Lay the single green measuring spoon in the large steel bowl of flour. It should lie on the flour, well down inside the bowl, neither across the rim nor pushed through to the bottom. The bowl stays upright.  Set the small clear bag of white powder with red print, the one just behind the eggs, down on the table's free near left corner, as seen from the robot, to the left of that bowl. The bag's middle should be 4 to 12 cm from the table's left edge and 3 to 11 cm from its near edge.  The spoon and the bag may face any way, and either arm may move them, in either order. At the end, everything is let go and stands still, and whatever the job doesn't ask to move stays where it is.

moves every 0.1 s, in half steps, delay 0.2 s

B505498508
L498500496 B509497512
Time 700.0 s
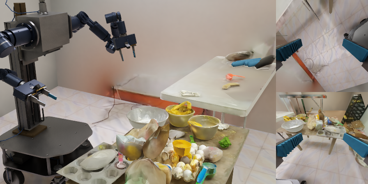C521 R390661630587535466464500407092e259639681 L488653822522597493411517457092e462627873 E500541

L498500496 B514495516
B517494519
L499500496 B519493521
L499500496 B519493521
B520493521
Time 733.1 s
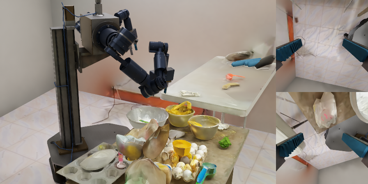C521 R537687728491599513414500448087e532647660 L497653875521597510465517408092e444627895 E456553

hold
hold
hold
hold
hold
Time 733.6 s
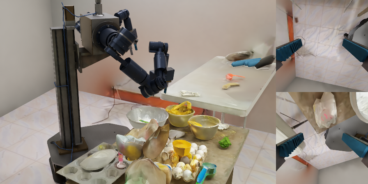C521 R537687728491599513414500448087e532647660 L497653875521597510465517408092e444627895 E456553

hold
hold
hold
hold
hold
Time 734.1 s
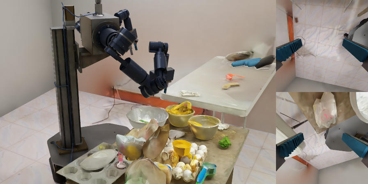C521 R537687728491599513414500448087e532647660 L497653875521597510465517408092e444627895 E456553

done
